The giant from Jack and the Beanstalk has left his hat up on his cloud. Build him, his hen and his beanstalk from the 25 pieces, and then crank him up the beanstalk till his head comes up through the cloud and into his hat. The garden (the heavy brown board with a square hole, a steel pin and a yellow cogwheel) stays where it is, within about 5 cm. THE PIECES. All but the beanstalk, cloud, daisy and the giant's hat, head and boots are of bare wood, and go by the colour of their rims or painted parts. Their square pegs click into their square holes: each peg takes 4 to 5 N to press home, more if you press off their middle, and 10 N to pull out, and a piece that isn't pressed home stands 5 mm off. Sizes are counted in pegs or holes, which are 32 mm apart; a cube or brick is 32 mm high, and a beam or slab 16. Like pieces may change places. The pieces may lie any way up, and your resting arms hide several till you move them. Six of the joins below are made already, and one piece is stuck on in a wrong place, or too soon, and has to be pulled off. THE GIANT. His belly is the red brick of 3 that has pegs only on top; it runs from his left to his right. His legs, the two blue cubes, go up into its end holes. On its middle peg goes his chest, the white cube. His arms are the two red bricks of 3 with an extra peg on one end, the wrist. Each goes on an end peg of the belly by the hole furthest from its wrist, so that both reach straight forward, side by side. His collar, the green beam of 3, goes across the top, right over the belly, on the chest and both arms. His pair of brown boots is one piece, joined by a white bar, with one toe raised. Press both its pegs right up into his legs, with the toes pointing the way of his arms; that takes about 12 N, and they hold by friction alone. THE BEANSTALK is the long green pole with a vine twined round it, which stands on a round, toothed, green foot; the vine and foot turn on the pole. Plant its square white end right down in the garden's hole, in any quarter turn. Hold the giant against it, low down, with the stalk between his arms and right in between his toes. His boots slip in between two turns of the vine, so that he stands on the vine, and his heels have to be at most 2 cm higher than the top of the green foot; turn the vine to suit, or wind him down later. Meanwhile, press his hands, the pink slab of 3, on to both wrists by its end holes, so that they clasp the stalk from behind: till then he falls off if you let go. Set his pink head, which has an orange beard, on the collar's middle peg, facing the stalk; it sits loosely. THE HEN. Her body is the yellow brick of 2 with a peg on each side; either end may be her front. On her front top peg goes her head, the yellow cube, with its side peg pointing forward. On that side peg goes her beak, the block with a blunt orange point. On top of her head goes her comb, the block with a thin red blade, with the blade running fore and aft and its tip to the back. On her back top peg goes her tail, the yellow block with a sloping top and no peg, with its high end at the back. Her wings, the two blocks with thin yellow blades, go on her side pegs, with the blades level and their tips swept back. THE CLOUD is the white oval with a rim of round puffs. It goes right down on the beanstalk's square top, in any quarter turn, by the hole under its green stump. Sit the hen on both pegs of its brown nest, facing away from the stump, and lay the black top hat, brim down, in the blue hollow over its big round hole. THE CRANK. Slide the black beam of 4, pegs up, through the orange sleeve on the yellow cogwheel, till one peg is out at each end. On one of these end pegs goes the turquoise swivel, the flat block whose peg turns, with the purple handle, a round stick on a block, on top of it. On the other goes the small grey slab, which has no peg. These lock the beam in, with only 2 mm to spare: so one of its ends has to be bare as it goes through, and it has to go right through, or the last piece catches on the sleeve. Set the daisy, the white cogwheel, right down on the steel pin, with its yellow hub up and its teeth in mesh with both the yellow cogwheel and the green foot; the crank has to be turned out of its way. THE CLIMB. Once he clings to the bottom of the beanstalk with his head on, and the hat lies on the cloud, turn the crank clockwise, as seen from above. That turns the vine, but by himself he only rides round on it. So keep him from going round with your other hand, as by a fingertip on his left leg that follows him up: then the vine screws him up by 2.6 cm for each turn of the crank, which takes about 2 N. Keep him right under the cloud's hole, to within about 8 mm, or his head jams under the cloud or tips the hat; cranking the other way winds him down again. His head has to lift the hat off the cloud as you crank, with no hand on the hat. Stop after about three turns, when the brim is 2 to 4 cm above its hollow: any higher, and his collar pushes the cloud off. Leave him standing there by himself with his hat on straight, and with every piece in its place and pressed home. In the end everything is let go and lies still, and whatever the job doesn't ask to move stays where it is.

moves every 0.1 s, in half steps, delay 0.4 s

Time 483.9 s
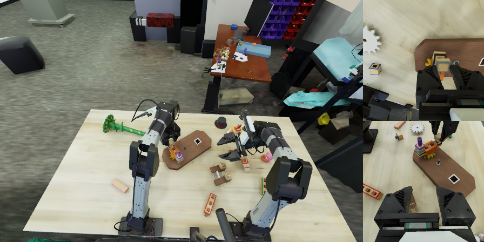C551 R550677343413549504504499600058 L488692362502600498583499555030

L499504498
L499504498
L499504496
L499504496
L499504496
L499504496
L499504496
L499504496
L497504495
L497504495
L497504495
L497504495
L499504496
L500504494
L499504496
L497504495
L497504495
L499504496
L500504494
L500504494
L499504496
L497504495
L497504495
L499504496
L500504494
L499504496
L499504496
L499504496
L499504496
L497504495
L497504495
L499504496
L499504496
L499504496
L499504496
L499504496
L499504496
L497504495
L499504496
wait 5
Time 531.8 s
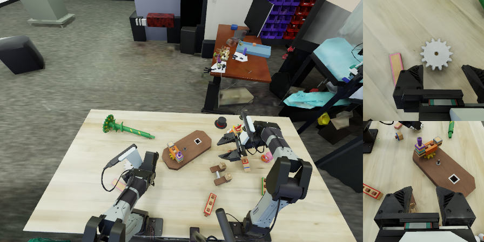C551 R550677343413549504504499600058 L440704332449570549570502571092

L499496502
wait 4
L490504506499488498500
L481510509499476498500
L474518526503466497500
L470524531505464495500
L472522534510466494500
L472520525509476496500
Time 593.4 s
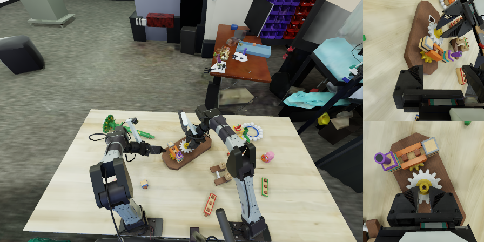C551 R510699362448585490480500598022 L476684349583550525555434449092

R495488503
R497488503
R498490501
R498490501
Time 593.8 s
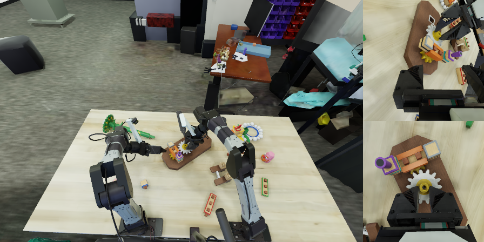C551 R509700361448585490480500598022 L476684349583550525555434449092

R498488501
R498488501
R498488501
R498488499
R498488501
R498490501
R498492499
R498492499
R498492499
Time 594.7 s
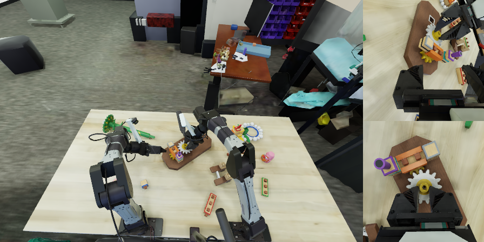C551 R508700361448585490481499598022 L476684349583550525555434449092

R498494499
R498494499
R498494499
R498494501
R498494501
R498494499
R498494499
R498494499
R498494501
R498496501
R498496499
R498496499
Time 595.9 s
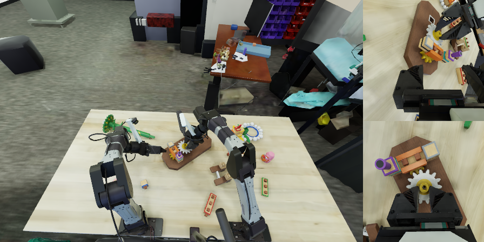C551 R508699361447585491481499598022 L476684349583550525555434449092

R498498499
R498500501
R498504501498500499490
R498506501
R496510505
R495512509500500500490
R495516511502498501490
R494520515504498501490
R494526513
R496534507
R500538500
R501536496
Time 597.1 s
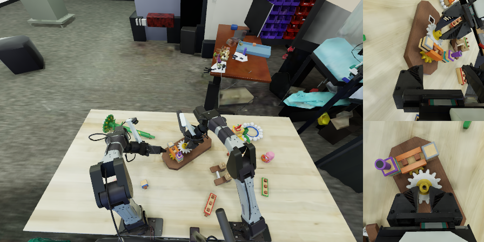C551 R508699362447584492481498598022 L476684349583550525555434449092

R501542496497498497490
R501542496495498496490
R502546492493498496490
R503550488491498495490
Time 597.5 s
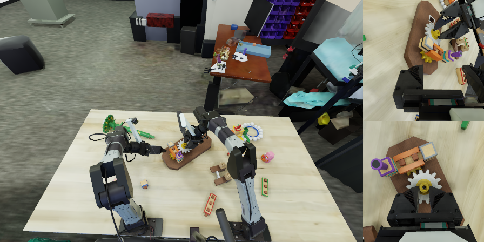C551 R508700363446584493481496598022 L476684349583550525555434449092

R505550489490498493490
R505550491490498493490
R505550491490498493490
R505550491490498493490
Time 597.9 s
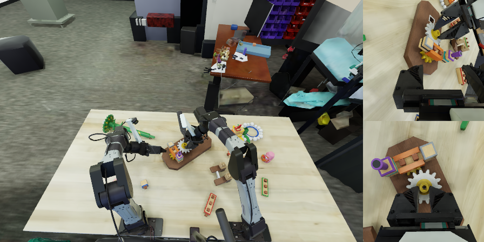C551 R508700362445584495481494598022 L476684349583550525555434449092

R505550491490498493490
R505550491490498493490
R505550491490498493490
R505550491490498493490
R505548491490498493490
R504548493490498493490
R504538493491498495490
R504530495493500496490
R502518492495500496490
R502508492
R505500491
R505492489
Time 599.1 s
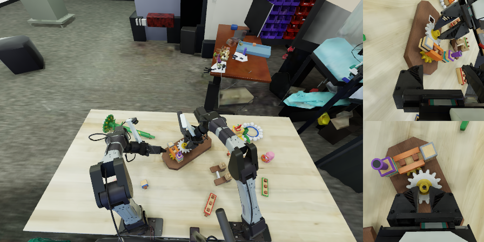C551 R508700362445583495481494598022 L476684349583550525555434449092

R508492486495498495490
R510490486493498494490
R505488495
R505488497497498497490
R502488499
R502488501
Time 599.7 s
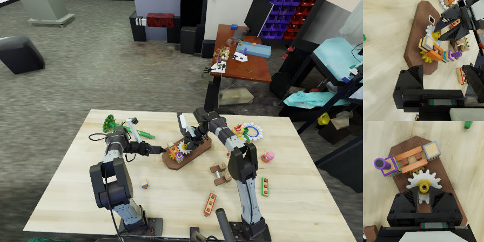C551 R508701361447584492481497598022 L476684349583550525555434449092

R502488501
R502488501
R502488501
R502488501
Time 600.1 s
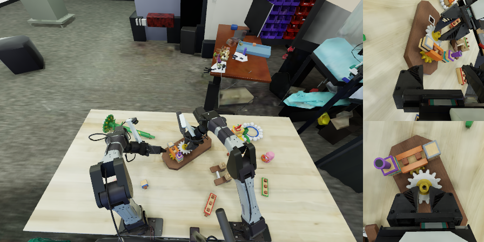C551 R508701361448585491481499598022 L476684349583550525555434449092

R502488501
R502488501
R502488501
R502488501
R502488501
R499490502
R499494504
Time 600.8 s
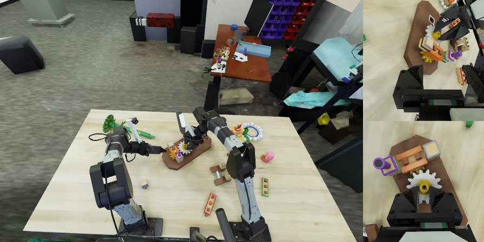C551 R508701361448585490480500598022 L476684349583550525555434449092

R498494506
R498496508
R498496508
R497496510
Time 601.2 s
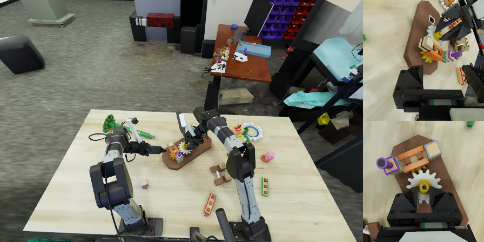C551 R509700360449585489480501598022 L476684349583550525555434449092

R497496510
R497496510
R495494509
R497494510
R495494509
R497496510
R497496510
R497496510
R497496510
R497496510
R497496510
R497496510
R497496510
R497496512
R497496510
R497496510
R498496508
R498496508
R498498508
R498498508
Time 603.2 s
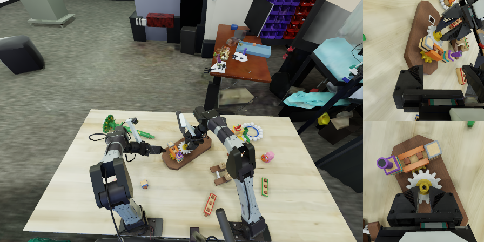C551 R509699360449585489480500598022 L476684349583550525555434449092

R498498508
R498498508
R498498506
R498498506
R498498506
R498498506
R498498506
R498498506
R498498506
R499498504
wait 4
R501498502
hold
hold
R501500502
hold
hold
hold
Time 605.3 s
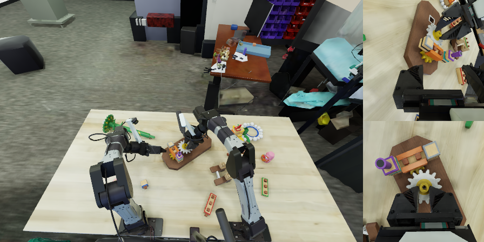C551 R508699361448585490480499598022 L476684349583550525555434449092

hold
hold
hold
hold
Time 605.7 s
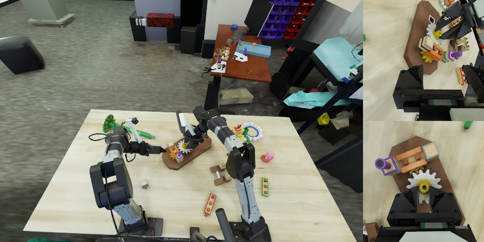C551 R508699361448585491480498598022 L476684349583550525555434449092

hold
hold
hold
R501500498
R501498498
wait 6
R501502498
hold
R499506502
R500510506
R499514510502500499490
R496518513504500499490
R495522511
R495526509
R501532502
R505536497
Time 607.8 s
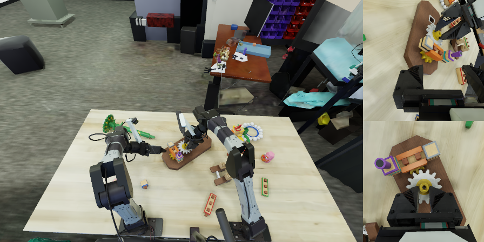C551 R508700361448585490480499598022 L476684349583550525555434449092

R505542495500500494490
R505542495498500493490
R505546495496500491490
R509552490494500490490
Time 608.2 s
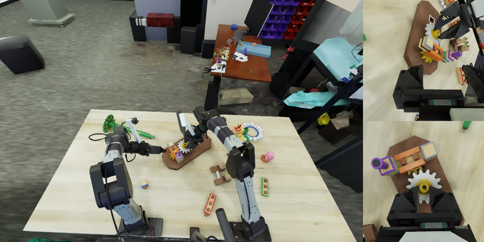C551 R508700362447584491480497598022 L476684349583550525555434449092

R509552490494500490490
R507550490494500490490
R507550491494500490490
R507552490494500490490
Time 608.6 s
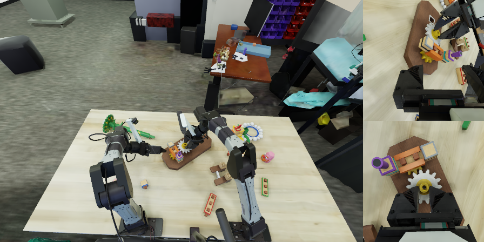C551 R508700362446584492480496598022 L476684349583550525555434449092

R507552490494500490490
R507552490493500488490
R507550490493500488490
R507550490493500488490
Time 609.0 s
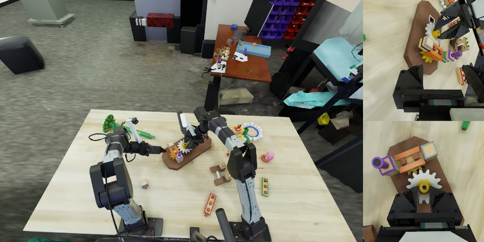C551 R508700362446584493480496598022 L476684349583550525555434449092

R506550493495500488490
R506550493495500488490
R506542493496500491490
R505532495496500493490
R504520493495500495490
R503508490495500496490
R503502490
R504494493
R506492493497500495490
R507494496498500493490
R506502493498500491490
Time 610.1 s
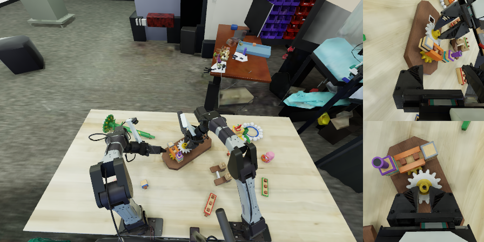C551 R508700362445583492480496598022 L476684349583550525555434449092

R502504494498500491490
R495508496498498493490
R492508500
R494508500
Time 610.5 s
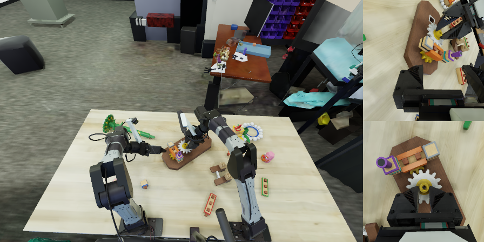C551 R509698361447584491480498598022 L476684349583550525555434449092

R497508497
R499506496
R499504498
R498504499
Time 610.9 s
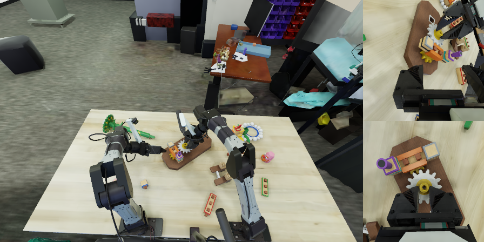C551 R508698361448585491479498598022 L476684349583550525555434449092

R498504499
R498504499
R498504499
R498504499
R498504499
R498504499
R498506499
R498504499
R498504499
R498504499
R498504501
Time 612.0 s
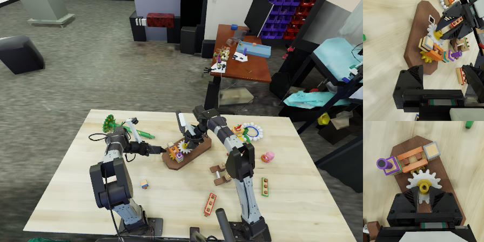C551 R509698361449585490479499598022 L476684349583550525555434449092

hold
hold
hold
hold
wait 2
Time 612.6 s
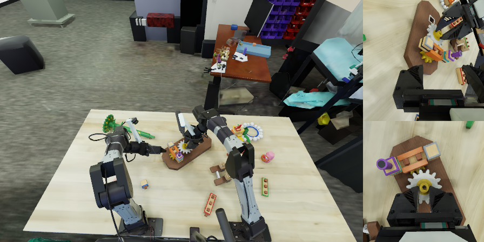C551 R508699361449586490479499598022 L476684349583550525555434449092

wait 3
R500502500
hold
R499506502
R498510506
R495514511504500501490
R493514517506500502490
R494516513508500502490
R497522503
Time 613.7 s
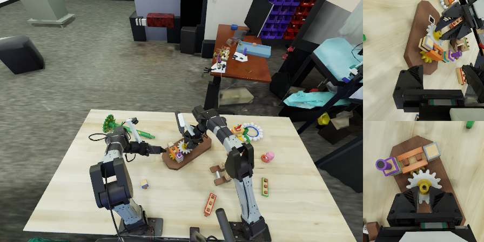C551 R508699361450586490479499598022 L476684349583550525555434449092

R500528500
R495516503505500504490
R497502503505500504490
R498496501
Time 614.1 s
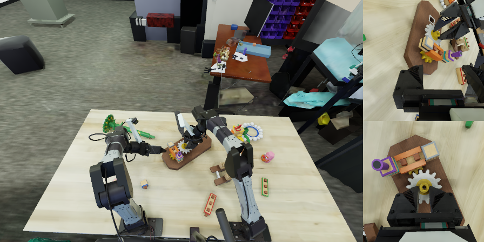C551 R508701362450586490479499598022 L476684349583550525555434449092

R499500496
R500506492502500501490
R500504494
R499504496
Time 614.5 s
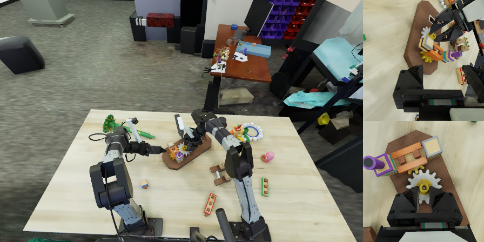C551 R508706361451586489479500598022 L476684349583550525555434449092

R499504496
R499504496
R499504496
R499504496
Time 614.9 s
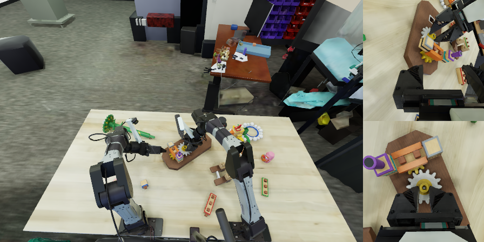C551 R508706361450586490479499598022 L476684349583550525555434449092

R499504496
R502504494
R502504494
R500504494
R501500498 L501508490492498506500
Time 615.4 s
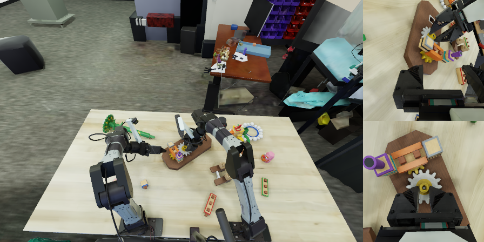C551 R508706361450586490479499598022 L476684349583550525555434449092

R500498500 L499516481485496510500
R500496500 L471558446455482541491
R499496502 L445594416430472572491
R499496502502500501519 L433590398424462585487
R499494502502500501519 L431572398431458584492
R501496496500500500526 L424552400442450581488
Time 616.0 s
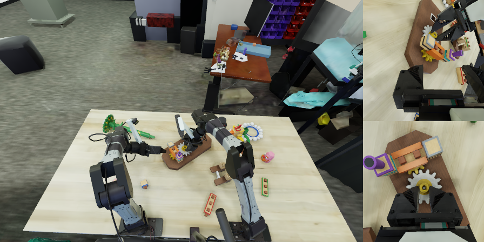C551 R508706361450586491479499598022 L475686347581553523558433453090

R505496491496500499510 L415542402450444582492
R513490483493498496505 L410530406459440580490
R521482477491498495500 L408520412468438578494
R526464491494498498500 L422510424479444567495
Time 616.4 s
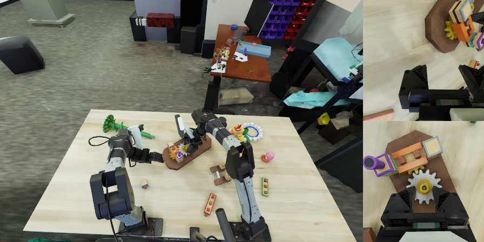C551 R508706361450586491479499598041 L468698334554583511584448483075

R529450506500500500500 L438504433486448556500
R524448517506500502500 L458500449493460540500
R526460520506500502500 L473498463496470528500
R523482508 L479498480499480518500
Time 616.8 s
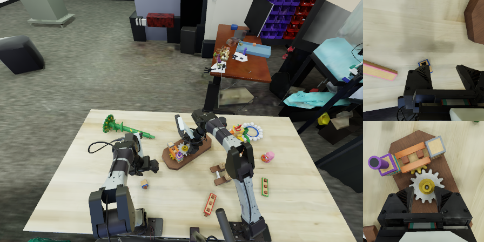C551 R509705359451586488479502598048 L459702321521598502597479513063

R516496500 L483498487501488513500
R511504497 L486498492501492511500
R511506499 L486498492501496511500
R508506500 L487498494501496511500
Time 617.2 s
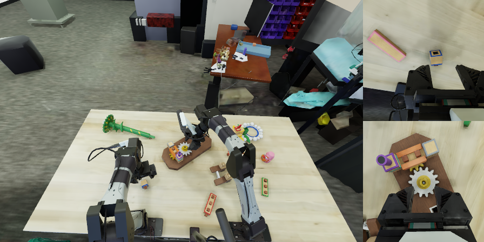C551 R511697362450586492479497598048 L455702314505600500595495531062

R508506500 L487496494502498509500
R508504502 L487496494502498509500
R508502502 L487496494502498509500
R508502502 L489496495502498509500
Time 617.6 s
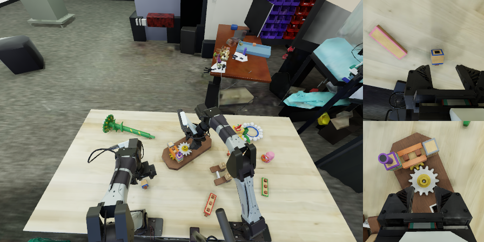C551 R511696362450586491479498598048 L455703313504600500594497534062

R508502502 L489496495502498509500
R508502502 L489496495502498509500
R508502502 L487496494502498509500
R508502502 L487496494502500509500
R508502502 L489496495502500509500
R508502502 L489496495502500509500
R508502502 L489496495502500509500
R508502502 L489496495502500509500
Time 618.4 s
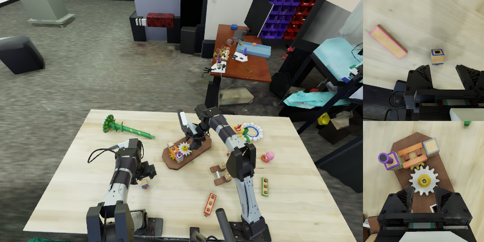C551 R511696362450586491479498598048 L454703313504600500594497534062

R508502502 L489496495502500509500
R508502502 L487496494502500509500
R508502502 L489496495502500509500
R508502502 L489498495502500509500
R506502502 L491498495500500506500
L491498495500498506500
L492498498500498506500
L493498496500498506500
L492498498500500506500
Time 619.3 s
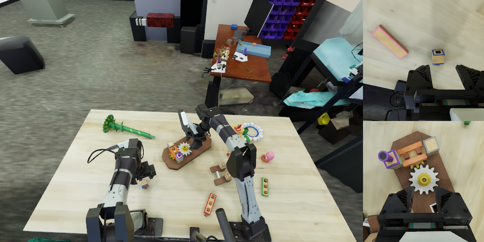C551 R512696362450586491479498598048 L454702313502600500594498534062

L493498496
L492498498
L493506496500496506500
L493516496500494506500
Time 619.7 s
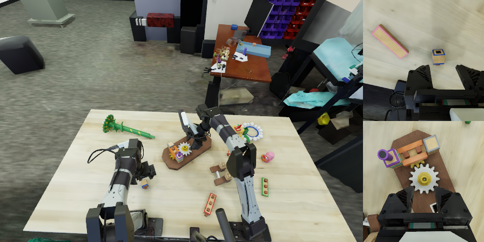C551 R513697362450586490479499598048 L454702313502600500594498535062

L495530505505490505500
L493534519510490507500
L492530529513490506500
L493526525510492507500
L493522519509494507500
L493524509503496505500
L493522504500498506500
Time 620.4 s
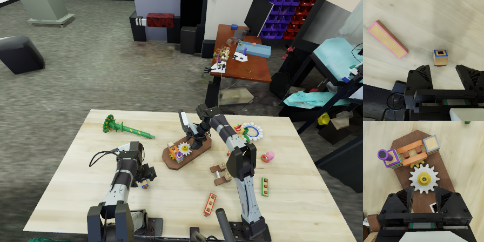C551 R513697362450586490479498598048 L454707312502600499593498538062

L492518506500498506500
L491516502
L492516498498498506500
L492516498498498506500
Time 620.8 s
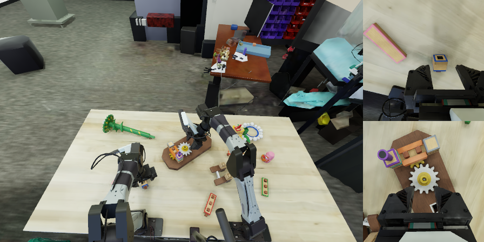C551 R513697362450586490479498598048 L454710313502600502592498540062

L492510500
L491508502
L491506504
L491506504
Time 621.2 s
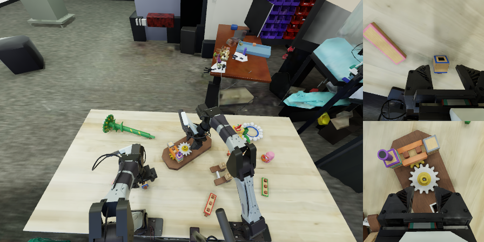C551 R513697362450586490479498598048 L454712312502600501592498540062

L491506504
L491506504
L491506502
L493504502
L493502502
L495502503
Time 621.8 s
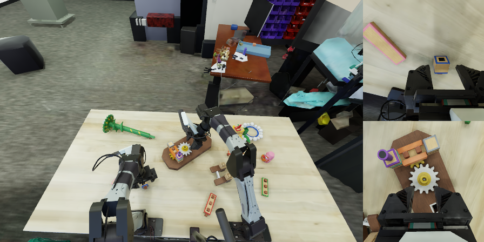C551 R513697362450586490479498598048 L454713312502600501591498540062

L495502503
L495502503
L495502503
L495502503
L496502501
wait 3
